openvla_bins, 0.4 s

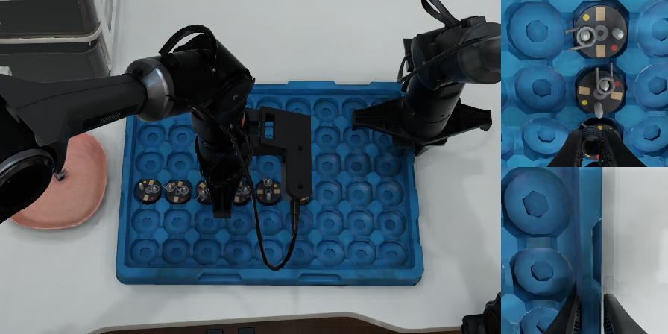R 203 -30 1041, 0 40 92, 100 1 0, 12. L -29 6 994, -1 40 92, -2 92 -40, 10. Camera 970, 0 -40 -91

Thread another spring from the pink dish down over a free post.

128 128 128 128 128 128 0 128 129 129 128 128 128 13
